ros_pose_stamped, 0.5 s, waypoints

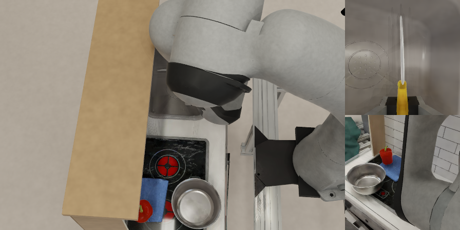R 322 -273 -4, -1 -42 -91, 5 -91 42, 11. Camera 333 351 1033, 3 -42 -91, -100 -7 0
pose: {position: {x: 0.3218, y: -0.2733, z: -0.0039}, orientation: {x: 0.977, y: 0.023, z: -0.008, w: 0.213}}
gripper: {position: 0.0106}

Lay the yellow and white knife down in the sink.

pose: {position: {x: 0.3260, y: -0.2717, z: -0.0241}, orientation: {x: 0.978, y: -0.002, z: 0.001, w: 0.210}}
gripper: {position: 0.0053}
